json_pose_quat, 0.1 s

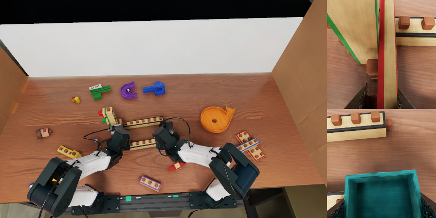R 288 -61 74, 69 9 -72, 13 -99 0, 63. L 296 168 52, 72 8 -69, 12 -99 1, 27. Camera -150 -30 964, 56 -2 -83, -4 -100 0
{"right": {"position": [0.288, -0.061, 0.074], "rotation": [0.023, -0.926, -0.062, -0.372], "gripper": 0.063}, "left": {"position": [0.296, 0.168, 0.052], "rotation": [0.017, -0.918, -0.056, -0.393], "gripper": 0.027}}

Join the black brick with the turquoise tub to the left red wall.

{"right": {"position": [0.284, -0.064, 0.073], "rotation": [0.023, -0.923, -0.052, -0.380], "gripper": 0.022}, "left": {"gripper": 0.000}}
